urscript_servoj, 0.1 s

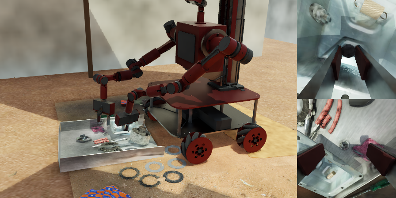R joints 151 -89 -124 -36 32 87 -16, 588 -200 99, 7 6 -100, 57 -82 0, 79. L joints -118 -128 144 -25 -9 51 17, 457 -142 42, 9 -33 -94, -97 -26 0, 24. Camera 949 1676 952, -32 -88 -34, -94 34 0
servoj([2.6345, -1.5546, -2.1728, -0.6342, 0.5541, 1.5176, -0.2829]) # right
rq_move(36) # right
servoj([-2.0625, -2.2305, 2.5052, -0.4280, -0.1642, 0.8907, 0.2929]) # left
rq_move(189) # left

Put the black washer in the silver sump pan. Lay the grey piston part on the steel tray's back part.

rq_move(39) # right
rq_move(255) # left
